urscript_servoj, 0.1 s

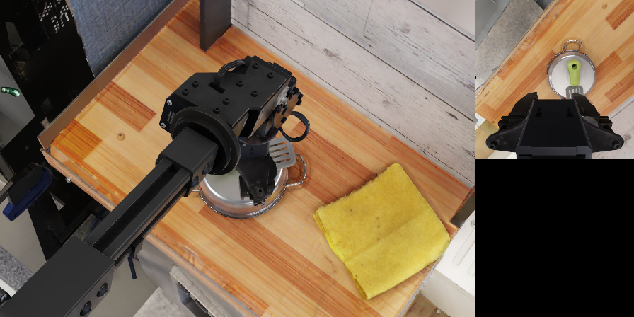R joints 7 4 20 3 67 -130, 293 42 123, 2 2 -100, 70 71 3, 42. Camera 84 -111 768, 29 24 -93, 63 -77 0
servoj([0.1239, 0.0758, 0.3440, 0.0576, 1.1612, -2.2606])
rq_move(44)

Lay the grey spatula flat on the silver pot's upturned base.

halt
